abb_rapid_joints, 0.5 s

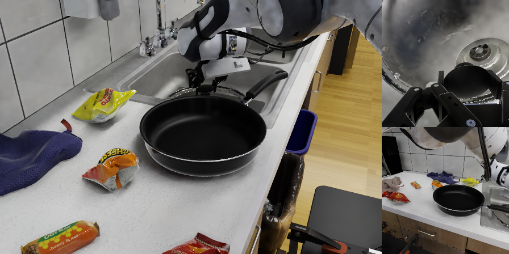R joints -38 63 -11 -68 13 148 -9, 584 -597 74, 21 -25 -95, 70 71 -3, 60. Camera 191 455 626, 33 -79 -52, -92 -39 0
MoveAbsJ [-37.7,62.6,-10.9,-67.7,12.9,148.0,-9.0], vmax, fine, tool0;
g_MoveTo 59.5;

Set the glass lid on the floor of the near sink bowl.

MoveAbsJ [-39.4,65.5,-9.5,-64.1,14.1,148.9,-9.2], vmax, fine, tool0;
g_MoveTo 19.2;
